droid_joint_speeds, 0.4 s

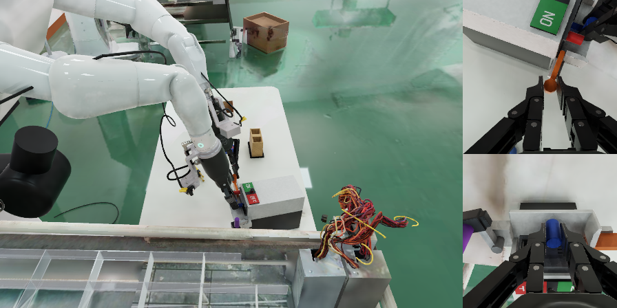R joints 109 -82 -96 37 -95 -63 -74, 581 -122 112, 27 8 -96, -28 96 1, 16. L joints -99 77 83 -59 100 42 -74, 575 -26 135, 37 -46 -81, -79 -61 -1, 15. Camera 623 -801 876, -5 77 -64, 100 6 -1

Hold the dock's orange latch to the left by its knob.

[-0.03, 0.00, 0.08, -0.02, -0.08, 0.00, -0.02, 1.00, -0.01, 0.05, 0.01, 0.05, -0.01, -0.01, 0.00, 0.92]
